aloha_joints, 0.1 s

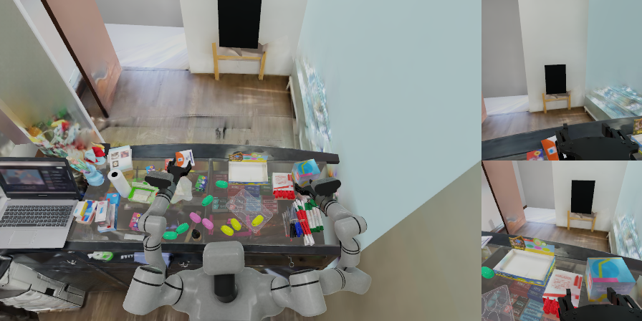R joints 15 84 -50 -119 -114 -93 181, 431 -310 162, 78 24 -58, 29 -96 -1, 62. L joints -23 -123 68 123 158 68 -172, 524 218 169, 95 -16 -25, -17 -99 -2, 62. Camera -145 -20 1156, 57 -2 -82, 1 -100 3
[-0.398, -2.142, 1.186, 2.149, 2.750, 1.183, -3.009, 1.00, 0.268, 1.468, -0.876, -2.075, -1.983, -1.623, 3.156, 1.00]

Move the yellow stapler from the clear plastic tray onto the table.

[-0.398, -2.142, 1.186, 2.149, 2.750, 1.183, -3.009, 1.00, 0.304, 1.447, -0.908, -2.105, -1.998, -1.677, 3.273, 0.48]
